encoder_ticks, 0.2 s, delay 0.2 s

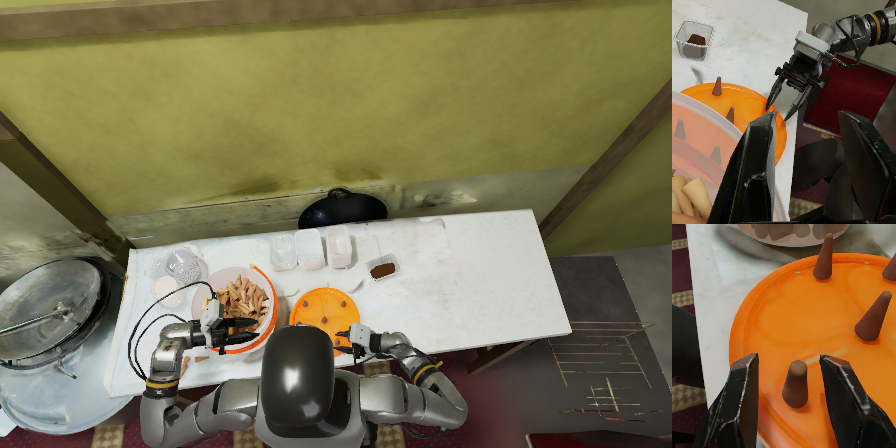R joints 1 -52 32 -12 23 -7 44, 172 -57 58, 17 87 -46, 98 -19 -1, 31. L joints 17 61 42 -31 -63 50 -78, 161 140 234, 17 -96 -23, -91 -24 33, 30. Camera -88 -49 1114, 52 -1 -86, -1 -100 0
2063,1456,2414,1909,2304,1964,2548,31,2238,2742,2525,1694,1335,2613,1166,30

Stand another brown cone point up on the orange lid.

2177,1246,2243,1736,2492,1992,2564,31,2238,2742,2525,1694,1335,2613,1166,31
